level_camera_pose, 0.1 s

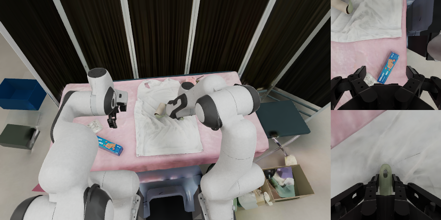R 82 1100 687, -8 100 4, -40 0 -92, 27. L -263 837 507, -1 100 -2, 4 -2 -100, 85. Camera 1142, -1 83 56, 100 1 0
R521775422492600504460500408027 L434709377499600498504498400085

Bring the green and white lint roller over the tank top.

R520772421492600504460500408000 L436710379502600499503499400085
